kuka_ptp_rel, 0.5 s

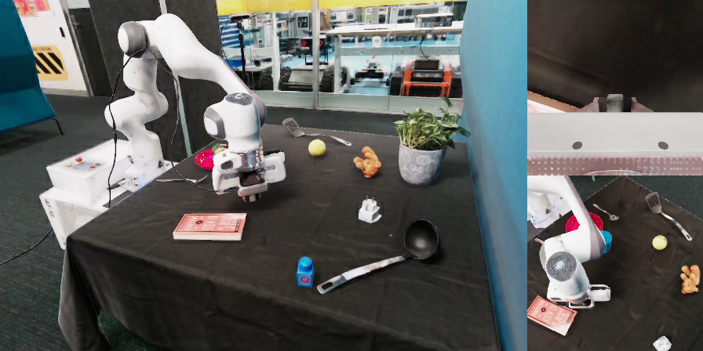R joints -8 23 -13 -108 9 133 68, 598 -213 49, 2 1 -100, 73 68 2, 18. Camera 1011 -907 527, -42 78 -46, 90 44 -7

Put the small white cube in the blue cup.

PTP_REL {A1 -0.20, A2 0.11, A3 0.18, A4 0.05, A5 -0.09, A6 0.04, A7 0.04}
GRIP(0.0)
